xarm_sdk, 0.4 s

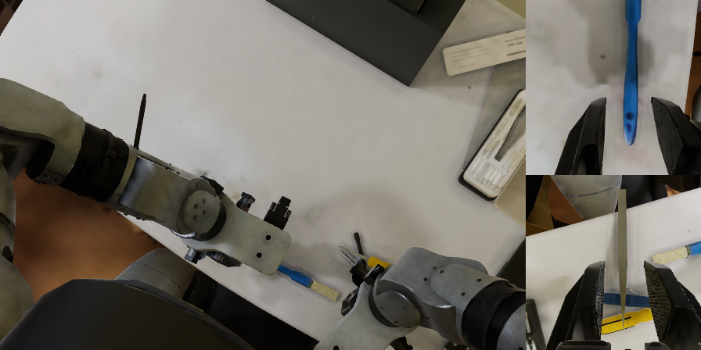R 150 -112 56, -25 6 -97, 24 97 0, 26. L 158 39 27, 2 -40 -92, -100 -7 1, 32. Camera 111 -10 845, 16 9 -98, 50 -86 0
right.set_servo_cartesian([149.9, -112.2, 55.6, -179.9, -15.2, 165.8])
right.set_gripper_position(272)
left.set_servo_cartesian([158.4, 39.4, 27.0, 179.5, -23.8, -86.1])
left.set_gripper_position(326)

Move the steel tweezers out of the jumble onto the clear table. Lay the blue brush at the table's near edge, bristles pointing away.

right.set_servo_cartesian([149.7, -112.1, 55.6, -179.9, -15.3, 165.9])
right.set_gripper_position(271)
left.set_servo_cartesian([156.3, 40.9, 16.5, 179.3, -23.4, -86.5])
left.set_gripper_position(316)
